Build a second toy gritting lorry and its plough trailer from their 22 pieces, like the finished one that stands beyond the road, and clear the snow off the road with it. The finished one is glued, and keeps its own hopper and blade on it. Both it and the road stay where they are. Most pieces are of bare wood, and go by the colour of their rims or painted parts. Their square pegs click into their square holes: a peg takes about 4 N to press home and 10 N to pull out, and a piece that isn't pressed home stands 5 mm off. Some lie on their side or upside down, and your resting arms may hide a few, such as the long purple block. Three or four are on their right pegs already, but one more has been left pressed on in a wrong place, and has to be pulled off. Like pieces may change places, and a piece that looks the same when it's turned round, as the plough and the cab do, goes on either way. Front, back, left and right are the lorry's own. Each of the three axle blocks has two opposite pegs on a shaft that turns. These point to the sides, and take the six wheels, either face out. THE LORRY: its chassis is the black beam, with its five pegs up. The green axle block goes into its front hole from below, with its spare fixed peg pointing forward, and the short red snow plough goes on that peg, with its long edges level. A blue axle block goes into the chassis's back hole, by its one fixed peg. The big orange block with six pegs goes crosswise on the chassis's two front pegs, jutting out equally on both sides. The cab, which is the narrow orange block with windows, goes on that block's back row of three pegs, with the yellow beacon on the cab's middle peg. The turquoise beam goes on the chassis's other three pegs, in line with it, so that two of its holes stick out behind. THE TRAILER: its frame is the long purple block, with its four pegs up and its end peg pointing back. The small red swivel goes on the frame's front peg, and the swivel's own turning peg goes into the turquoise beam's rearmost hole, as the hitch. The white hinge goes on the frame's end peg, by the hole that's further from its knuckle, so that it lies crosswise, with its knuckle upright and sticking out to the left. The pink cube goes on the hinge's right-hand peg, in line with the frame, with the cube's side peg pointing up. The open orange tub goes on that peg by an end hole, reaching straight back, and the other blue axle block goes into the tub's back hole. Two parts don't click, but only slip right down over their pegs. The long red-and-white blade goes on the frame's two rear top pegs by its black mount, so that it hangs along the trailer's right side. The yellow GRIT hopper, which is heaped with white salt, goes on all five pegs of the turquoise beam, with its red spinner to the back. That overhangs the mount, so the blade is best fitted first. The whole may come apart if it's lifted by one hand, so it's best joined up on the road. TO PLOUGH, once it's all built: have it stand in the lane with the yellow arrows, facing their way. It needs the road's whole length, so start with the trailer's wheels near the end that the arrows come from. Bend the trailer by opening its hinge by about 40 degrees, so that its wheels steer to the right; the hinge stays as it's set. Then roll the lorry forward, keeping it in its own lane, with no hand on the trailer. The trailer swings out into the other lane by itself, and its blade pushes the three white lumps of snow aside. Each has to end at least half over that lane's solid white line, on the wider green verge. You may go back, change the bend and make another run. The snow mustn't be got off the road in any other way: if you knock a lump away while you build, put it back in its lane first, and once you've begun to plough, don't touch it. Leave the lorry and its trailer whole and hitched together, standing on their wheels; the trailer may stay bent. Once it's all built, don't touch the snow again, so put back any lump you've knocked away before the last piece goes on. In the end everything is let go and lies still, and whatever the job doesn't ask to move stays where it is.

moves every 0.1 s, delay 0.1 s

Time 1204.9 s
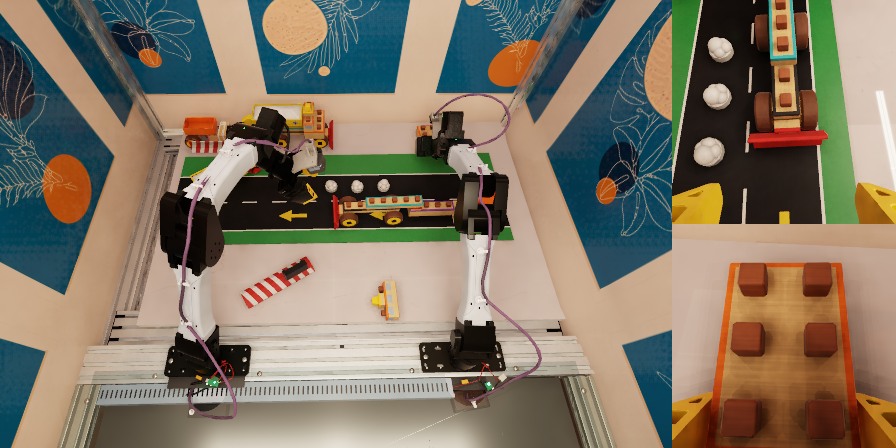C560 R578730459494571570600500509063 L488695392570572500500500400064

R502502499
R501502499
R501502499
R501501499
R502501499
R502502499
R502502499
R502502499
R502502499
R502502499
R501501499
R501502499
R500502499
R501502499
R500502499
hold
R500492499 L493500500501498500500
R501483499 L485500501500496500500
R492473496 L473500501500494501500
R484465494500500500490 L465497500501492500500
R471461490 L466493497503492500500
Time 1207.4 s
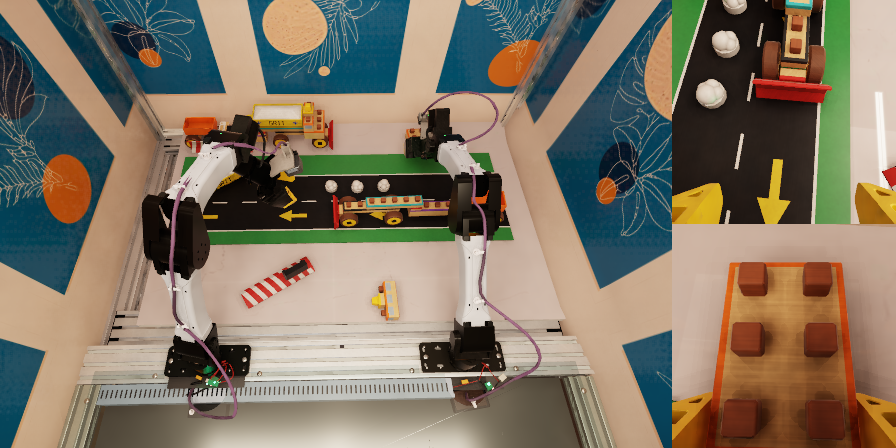C560 R564728453492577563599501511063 L472698392568573505514495401064

R465447479505503501490 L484490497506496500500
R479449487507504501490 L489488498507497500500
R480448486508504501490 L492487499507498500500
R478449483508504501490 L493487499507498500500
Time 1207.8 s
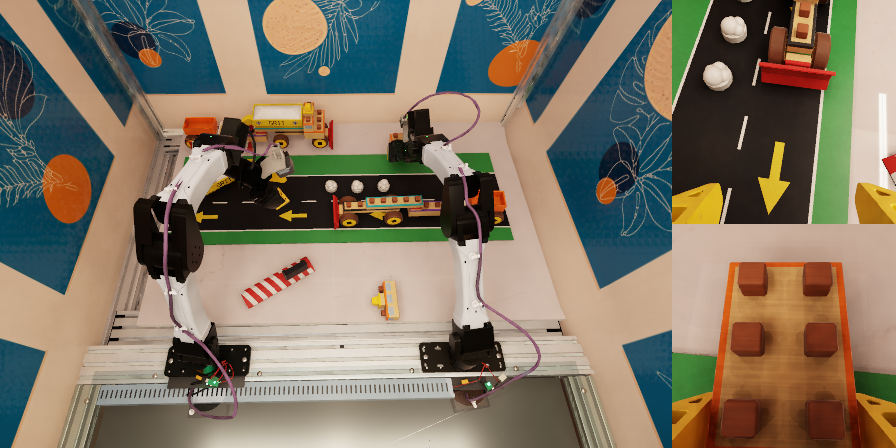C560 R553725447492579561599501510063 L468698391568573508517495402064

R472449478507504501490 L492488499507498500500
R476449485509503501490 L493489499506498500500
R475448483509502501490 L495488500506499500500
R478450479508503501490 L496488500506499500500
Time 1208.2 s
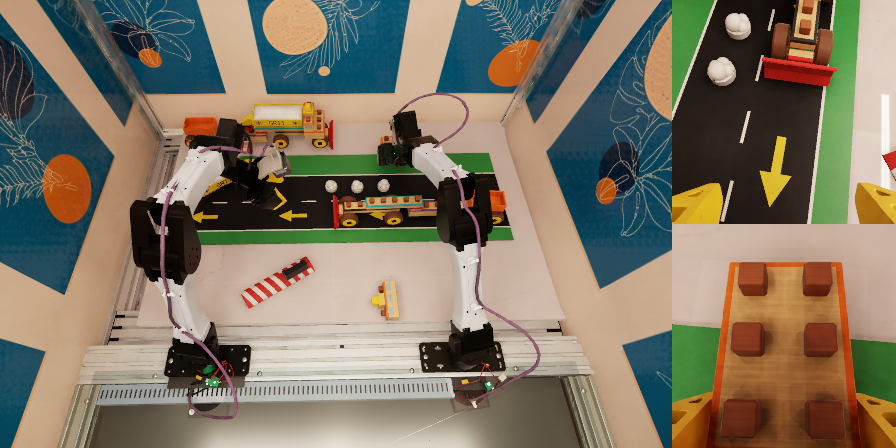C560 R543721440493579560599501510063 L467699391568573509519495402064

R476451474508504501490 L497488499506499500500
R482452480508504501490 L497489499506499500500
R480453478509503501490 L497488499506500500500
R481453475509504501490 L497488499506500500500
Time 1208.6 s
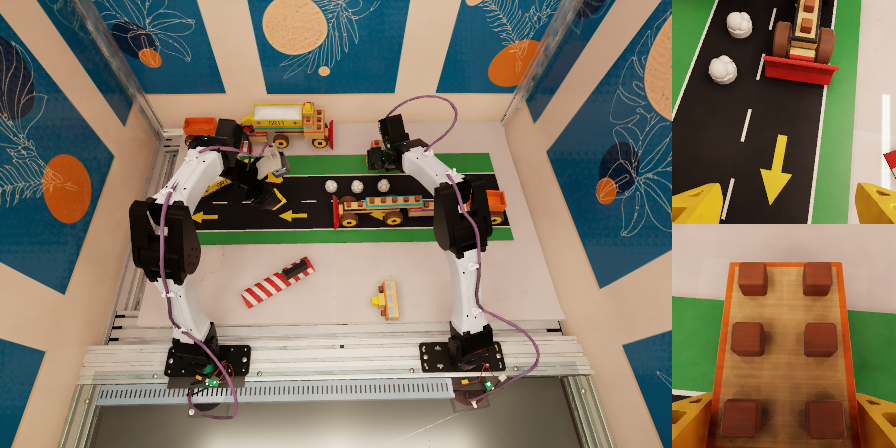C560 R535718433494580560600500510063 L466699391568573509519495402064

R480455469508504501490 L497488499506500500500
R484455478509503502490 L498488499506500500500
R485455476509503502490 L499488499506500500500
R487457473509504502490 L499488499506500500500
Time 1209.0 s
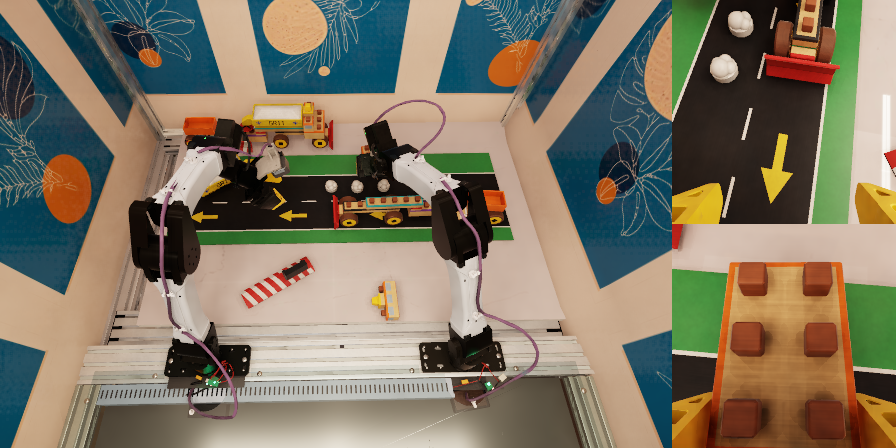C560 R528714424494580560599499510063 L466699391568573510519495402064

R485458466509505502490 L499488498506500500500
R488459474509504502490 L499488498506500500500
R488458472509503503490 L499488499506500500500
R491460470509504502490 L499488499506500500500
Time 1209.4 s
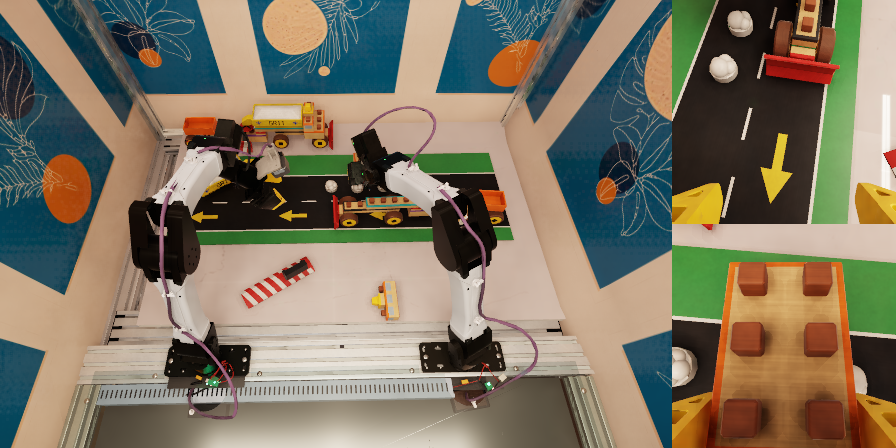C560 R521711415495579561599499510063 L466699391568573510519495402064

R491461462509505502490 L499488499506500500500
R493463472509504502490 L499488499506500500500
R494463470509504503490 L499488499506500500500
R497465468509504503490 L499488499506500500500
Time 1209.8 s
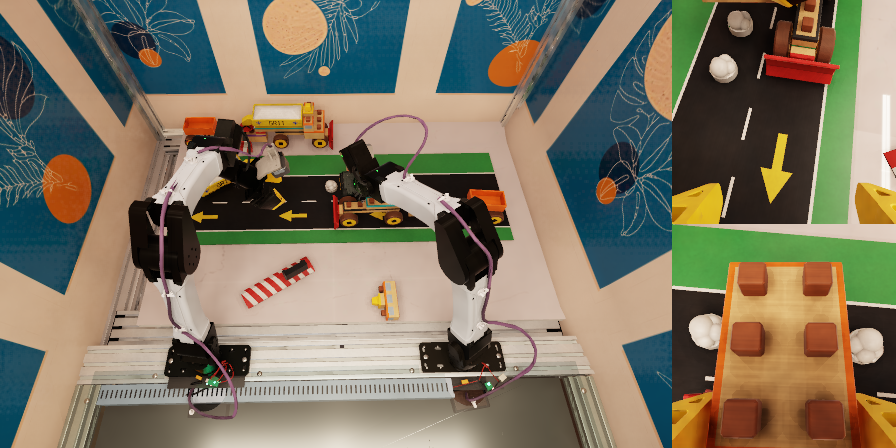C560 R516708405495578562599498510063 L466698391568573510519495402064

R499467462509505502490 L499489500506500500500
R497466462510504503490 L499493501504500500500
R498468466510504503490
R503472472509505503490 L499503501
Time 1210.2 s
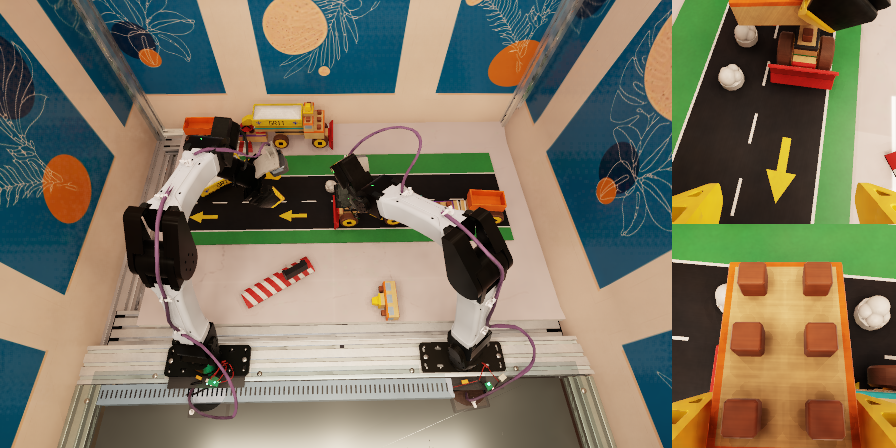C560 R513706393496577564599497510063 L466695390568572513519500402064

R506474484509505503490 L499503501
R508481489508505503490 L499503500
R509485492508504503490 L499503500
R507487493508503503490 L499503500
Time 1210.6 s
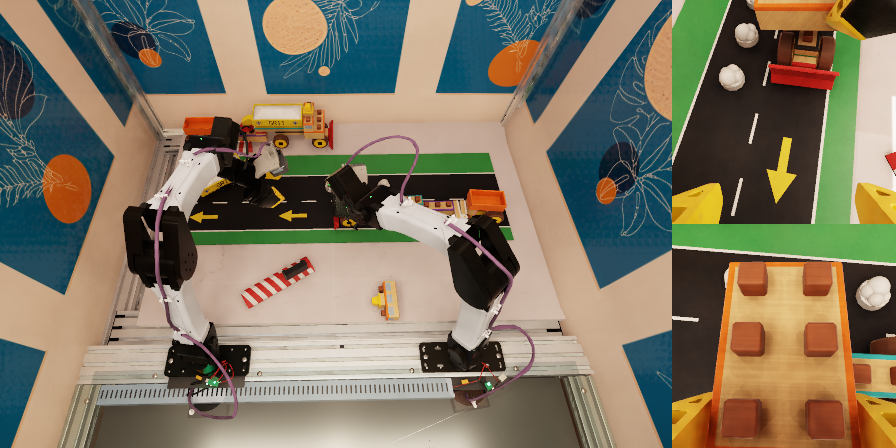C560 R513707388498577564600496508063 L466695390568572513519500402064

R504482497509503504490 L499502501
R501478501510503506490 L499502501
R501477503511503506490 L499502501
R502480503510502506490 L499502501
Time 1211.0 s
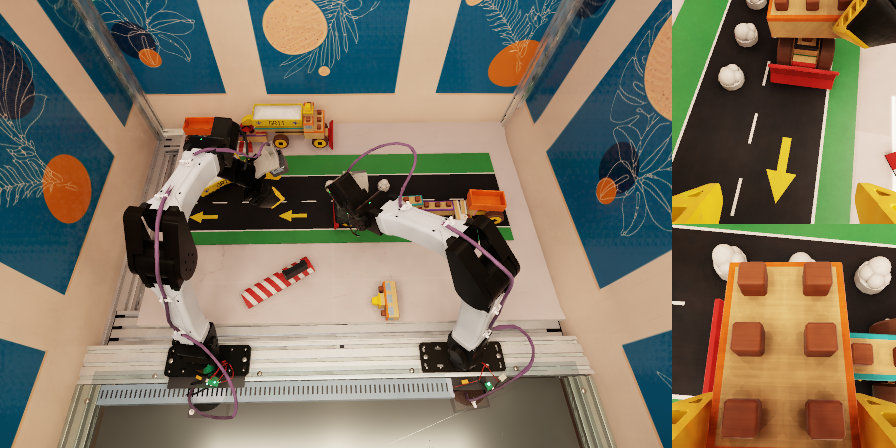C560 R514710386499577563600495508063 L466695390568572513519500402064

R502480503510502505490 L499502501
R501479503510502505490 L499502501
R501479503509502505490 L499502501
R502479502509502505490 L500502500
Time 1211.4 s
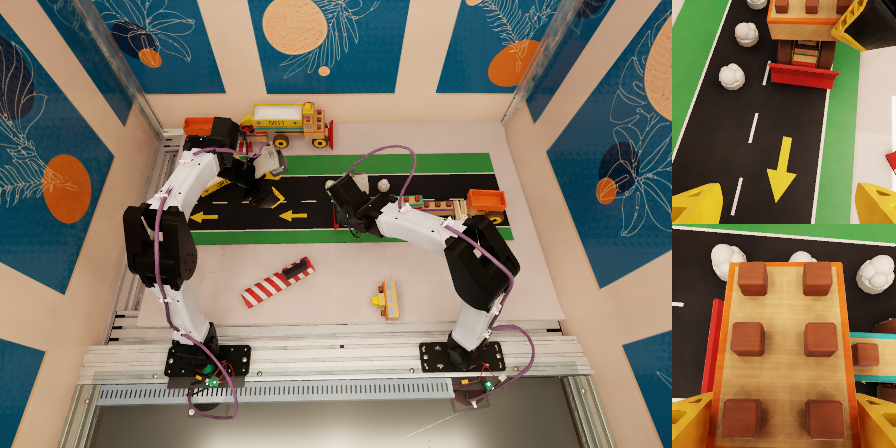C560 R514711386498576564600496508063 L466695391568572514520500402064

R502479502508502504490 L500502500
R502479501508502504490 L500502500
R503479501508502504490 L500502499
R502479501508502504490 L500502499
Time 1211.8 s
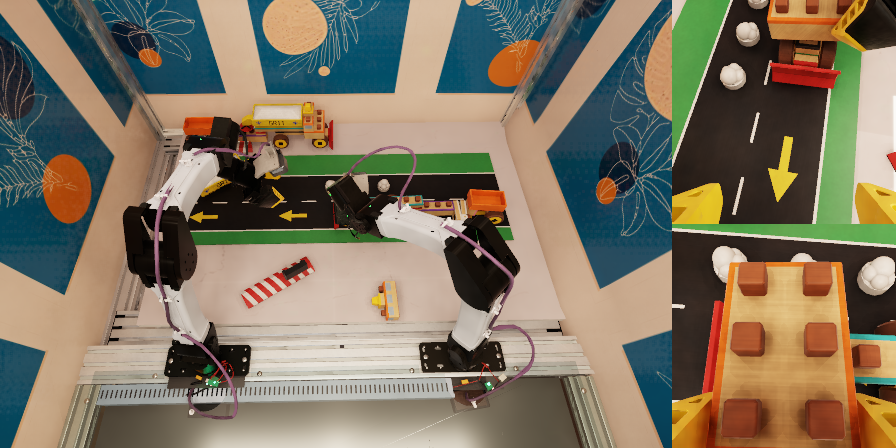C560 R514711387498576565600496508063 L465695391568572514520500402064

R503479501508502504490 L500502499
R503479501508502504490
R503479501508502504490
R503478501507502504490
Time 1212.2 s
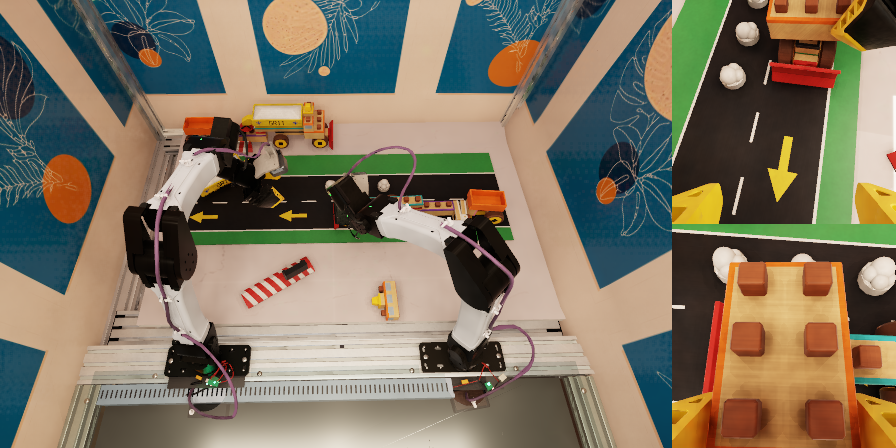C560 R514711387498576565600496508063 L465695391568572514520500402064

R503478501507502504490
R503478500507502504490
R503478500507502504490
R503478501507502504490
R503478500507502504490
R503478500507502504490
R503478500507502504490
R503478501507502503490
R503478500507502503490
R502479501507502503490
R502480500507501503490
R502480501507501504490
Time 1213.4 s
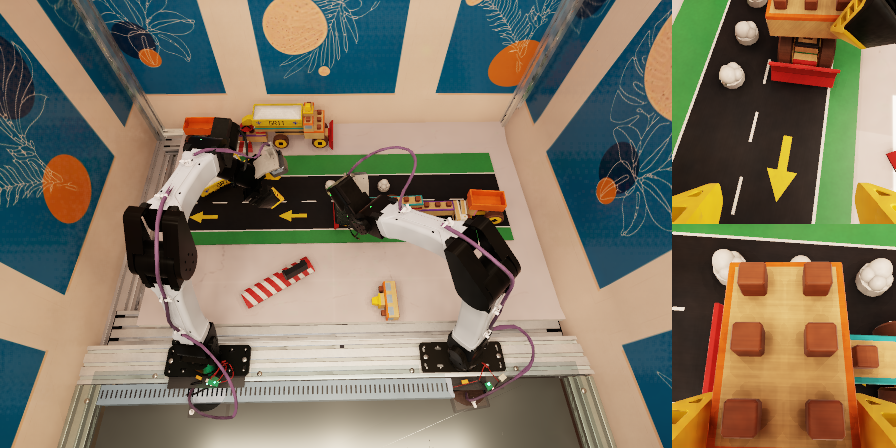C560 R514711387498575566600496507063 L465695391568572514519500402064

R502480501507501504490
R501479502507501504490
R501479502506501504490
R501479502506501504490
